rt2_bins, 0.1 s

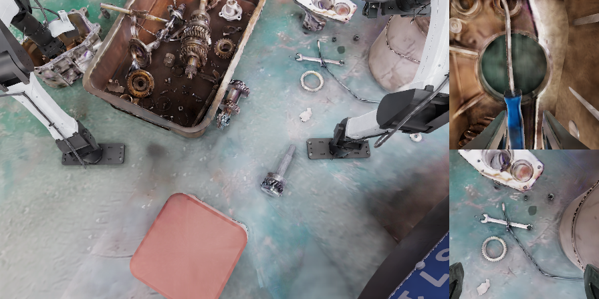R 279 -444 307, 46 1 -89, 1 -100 -1, 98. L 340 513 67, 2 -12 -99, -78 -62 6, 31. Camera -240 -30 894, 27 0 -96, -2 -100 -1

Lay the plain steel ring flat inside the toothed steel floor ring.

0 128 128 128 128 128 128 0 128 127 146 127 129 128 174
